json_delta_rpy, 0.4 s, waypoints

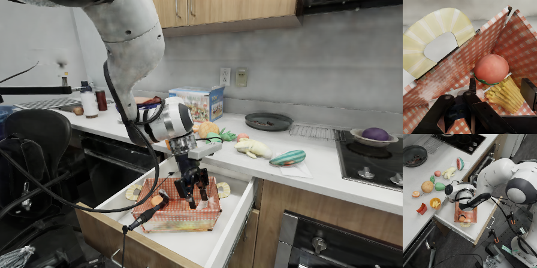R 518 49 116, -7 -44 -89, -97 -16 16, 59. Camera 169 -334 556, 64 67 -36, 72 -69 -1

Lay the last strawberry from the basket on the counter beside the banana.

{"arm": {"position": {"x": -0.8, "y": -20.7, "z": -42.3}, "rotation": {"roll": -0.8, "pitch": -0.9, "yaw": -1.6}, "grip": 0.66}}
